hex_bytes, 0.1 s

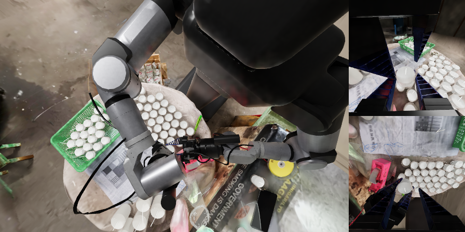R -30 638 -100, -1 100 1, -74 -2 68, 64. L -28 666 -101, -96 26 -8, -8 1 100, 46. Camera 869, 0 100 9, 100 0 0

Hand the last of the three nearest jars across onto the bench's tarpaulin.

7FC81376A8008008005D67F97FE801800800800FF3
